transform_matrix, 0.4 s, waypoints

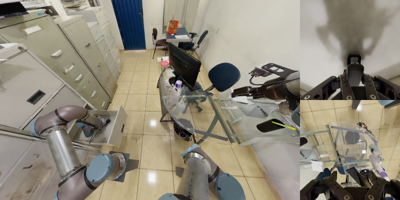R 370 -369 433, 48 -2 -88, 3 100 -1, 87. L 396 749 -324, 41 -28 -87, 55 84 -1, 37. Camera 57 26 771, 58 12 -80, 13 -99 -5
right matrix: -0.878 0.027 0.478 0.370 0.019 1.000 -0.023 -0.369 -0.478 -0.011 -0.878 0.433; gripper: 0.087
left matrix: -0.729 0.546 0.412 0.396 0.469 0.838 -0.280 0.749 -0.498 -0.011 -0.867 -0.324; gripper: 0.037

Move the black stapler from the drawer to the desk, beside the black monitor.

right gripper: 0.088
left matrix: -0.727 0.546 0.416 0.397 0.472 0.838 -0.276 0.751 -0.499 -0.005 -0.867 -0.157; gripper: 0.000
